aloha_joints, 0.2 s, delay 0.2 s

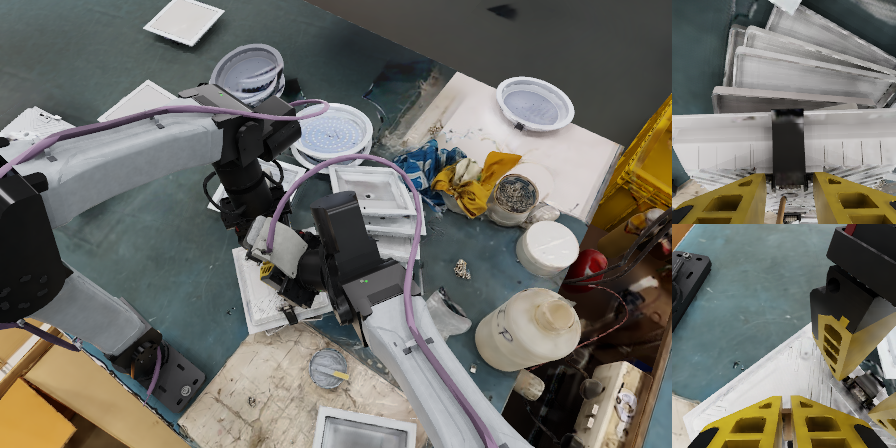R joints 57 124 96 -20 -37 -34, 213 206 120, -22 77 -59, 96 28 1, 4. L joints -5 93 69 -71 17 -53, 253 240 101, -12 -28 -95, 76 -64 9, 24. Camera 95 1 689, 37 26 -89, 57 -82 0
[-0.084, 1.621, 1.199, -1.245, 0.290, -0.926, 0.25, 1.002, 2.157, 1.674, -0.353, -0.645, -0.599, 0.04]

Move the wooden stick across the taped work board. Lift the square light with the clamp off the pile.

[-0.086, 1.619, 1.197, -1.238, 0.286, -0.930, 0.00, 1.010, 2.168, 1.781, -0.504, -0.581, -0.595, 0.00]
